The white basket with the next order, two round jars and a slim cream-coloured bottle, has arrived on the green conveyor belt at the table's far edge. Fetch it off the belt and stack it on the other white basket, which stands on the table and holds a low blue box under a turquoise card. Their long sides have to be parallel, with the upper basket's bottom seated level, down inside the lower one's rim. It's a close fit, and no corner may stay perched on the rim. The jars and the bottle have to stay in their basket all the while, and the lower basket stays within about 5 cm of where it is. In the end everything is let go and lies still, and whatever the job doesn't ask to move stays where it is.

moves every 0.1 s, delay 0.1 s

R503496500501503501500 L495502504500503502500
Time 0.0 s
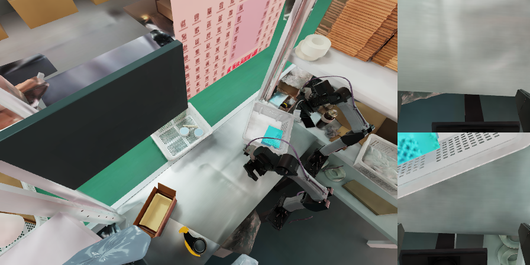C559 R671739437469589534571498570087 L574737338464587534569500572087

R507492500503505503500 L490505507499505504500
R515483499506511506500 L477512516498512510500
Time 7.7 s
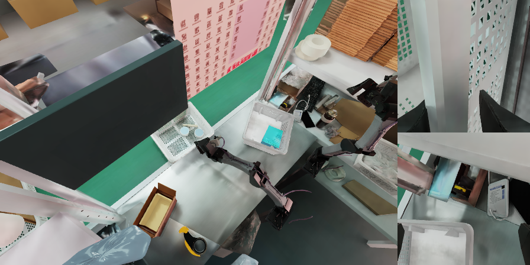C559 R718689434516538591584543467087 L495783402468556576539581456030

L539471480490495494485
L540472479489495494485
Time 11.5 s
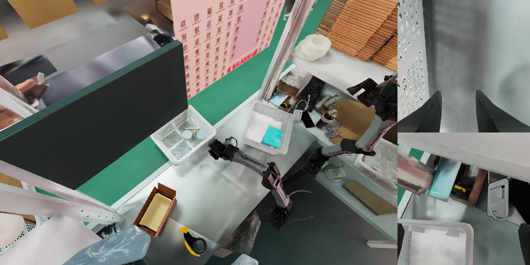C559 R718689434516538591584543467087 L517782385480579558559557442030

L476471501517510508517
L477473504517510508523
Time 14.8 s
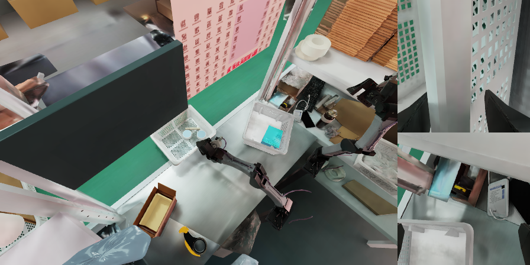C559 R718689434516539591584543467087 L498782400478558579542578454036

L501499500500500500485
L501498500500501500485
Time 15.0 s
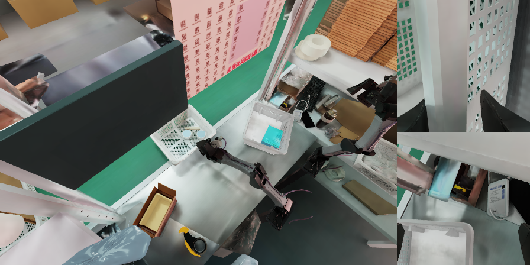C559 R718689434516539591584543467087 L498782400478558579543578454032

L501497501500501501485
L501497501501501501492
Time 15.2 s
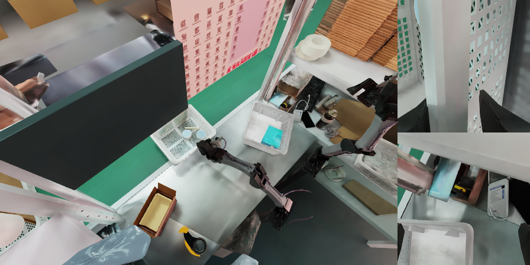C559 R718689434516539591584543467087 L498782400478558578544578454031

L501497501501501501492
L502494500500501501492
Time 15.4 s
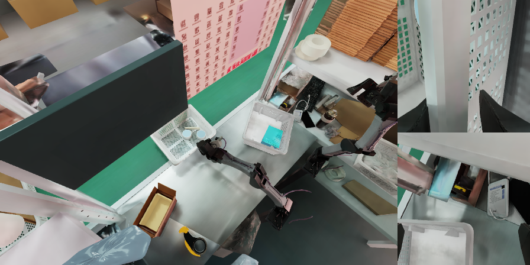C559 R718689434516539591584543467087 L498782400478558578544578454031

L502491500
L504483498499501500490
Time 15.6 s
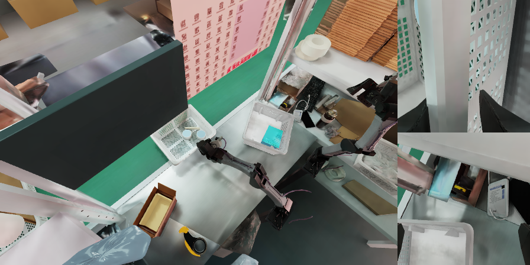C559 R718689434516539591584543467087 L498782400478558578544578454031

L506475496499501499490
L511472492498501499485
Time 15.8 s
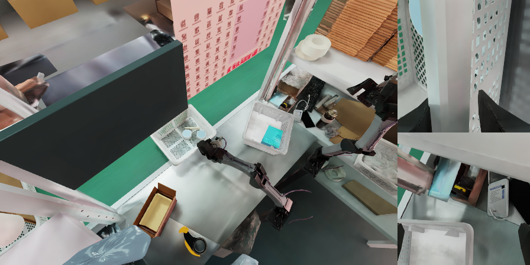C559 R718689434516539591584543467087 L500783399480561577546575453029

L514470490498501499485
L521471484495500497485
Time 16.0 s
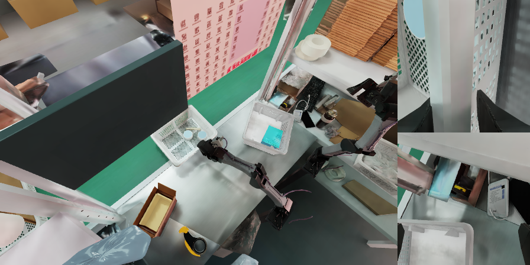C559 R718689434516539591584543467087 L502783397482564575549572450025

L527469480494500497486
L531468476492500496488
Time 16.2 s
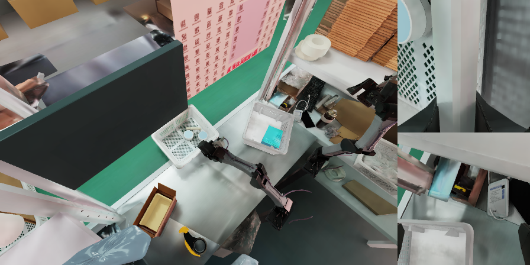C559 R718689434516539591584543467087 L506784394486569571553566447019

L535470474491499495489
L536472474490499495490
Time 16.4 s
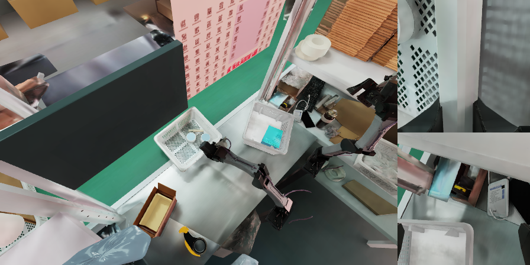C559 R718689434516539591584543467087 L512785389492575566559557442014

L538473473490499495491
L543477472491497495492
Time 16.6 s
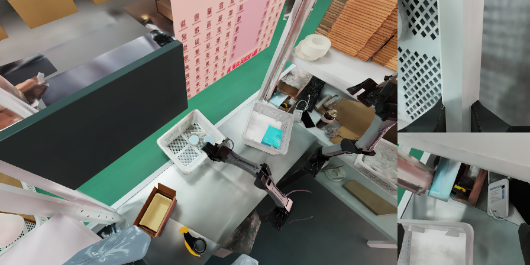C559 R718689434516539591584543467087 L518785385496580560563549439012

L547482471492496496495
L552488469495494498495
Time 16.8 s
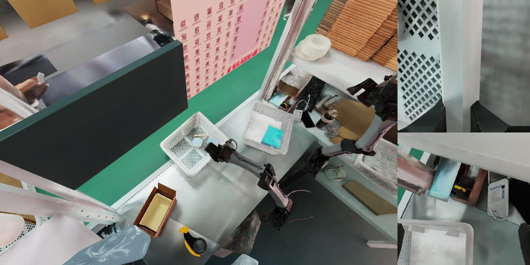C559 R718689434516539591584543467087 L524783380499583556565543437012

L554492468497492499490
L552495468498490499490
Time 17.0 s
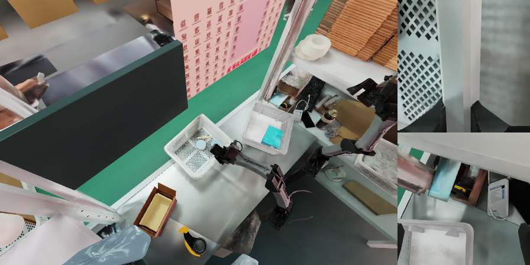C559 R718689434516539591584543467087 L533784376499584554566541437012

L549496470499489499490
L536497477499490499490
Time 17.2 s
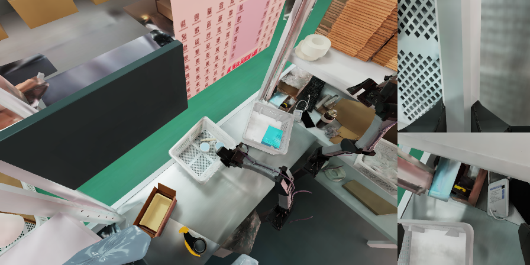C559 R718689434516539591584543467087 L541784371497584554568541439012

L526497483499492499490
L514498490502496496526
